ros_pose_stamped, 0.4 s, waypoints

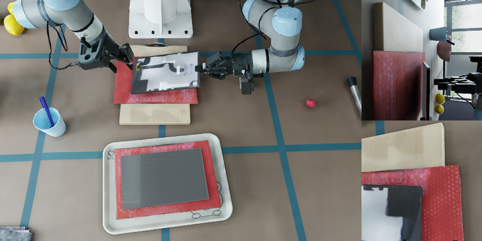R 318 -132 71, 3 35 -94, -8 -93 -35, 60. L 341 125 91, -9 -96 -27, -2 -27 96, 6. Camera 850 2 799, -41 7 -91, 6 100 5
right_pose: {position: {x: 0.3177, y: -0.1323, z: 0.0714}, orientation: {x: -0.983, y: 0.040, z: -0.006, w: 0.179}}
right_gripper: {position: 0.0604}
left_pose: {position: {x: 0.3413, y: 0.1253, z: 0.0913}, orientation: {x: 0.797, y: -0.034, z: -0.028, w: 0.602}}
left_gripper: {position: 0.0058}

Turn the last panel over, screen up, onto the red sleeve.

right_pose: {position: {x: 0.3185, y: -0.1419, z: 0.0886}, orientation: {x: -0.975, y: 0.040, z: -0.007, w: 0.216}}
right_gripper: {position: 0.0603}
left_pose: {position: {x: 0.3424, y: 0.1265, z: 0.0985}, orientation: {x: 0.798, y: -0.035, z: -0.028, w: 0.602}}
left_gripper: {position: 0.0000}
